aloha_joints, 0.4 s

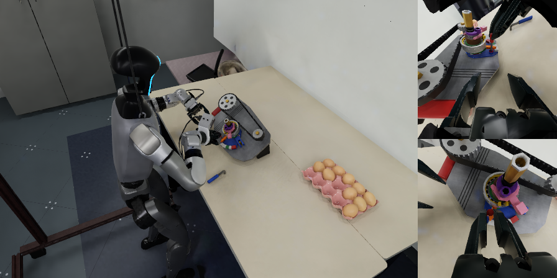R joints -46 -37 51 -32 65 37 -58, 303 3 81, 83 37 -41, 47 -86 18, 10. L joints -23 34 4 9 -2 -20 -70, 293 118 66, 35 -85 -39, -87 -13 -48, 49. Camera -68 -805 863, 28 68 -67, 93 -38 0
[-0.409, 0.599, 0.068, 0.150, -0.028, -0.357, -1.221, 0.60, -0.804, -0.637, 0.895, -0.558, 1.130, 0.652, -1.009, 0.13]

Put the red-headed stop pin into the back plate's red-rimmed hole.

[-0.409, 0.599, 0.068, 0.150, -0.028, -0.357, -1.221, 0.61, -0.804, -0.630, 0.903, -0.527, 1.104, 0.637, -0.983, 0.00]
